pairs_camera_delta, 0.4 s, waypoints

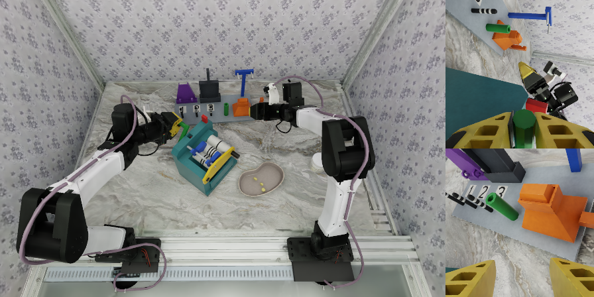R 127 -147 958, -67 -13 73, 74 -15 65, 40. L -146 -87 802, 71 -35 61, 22 -71 -67, 15. Camera 855, -1 -50 -86

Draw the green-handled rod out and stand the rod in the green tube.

R: position x=+0 y=+0 z=+0 rotation rx=+0.0 ry=-0.1 rz=+0.0 grip=+1 | L: position x=-10 y=+0 z=-8 rotation rx=+8.9 ry=+6.5 rz=-3.3 grip=-15
